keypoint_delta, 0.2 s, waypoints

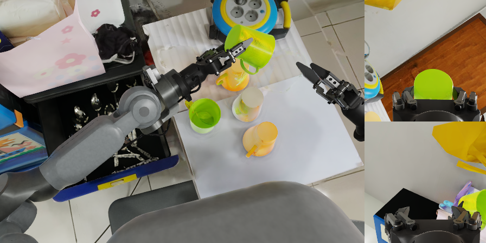R 243 634 304, -78 -28 57, 2 89 46, 88. L 140 731 413, 81 -7 59, 27 -84 -47, 74. Camera 982, 0 96 28, 100 0 0

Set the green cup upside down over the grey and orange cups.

R515535489495499489497503498 L498496505517541482507506487
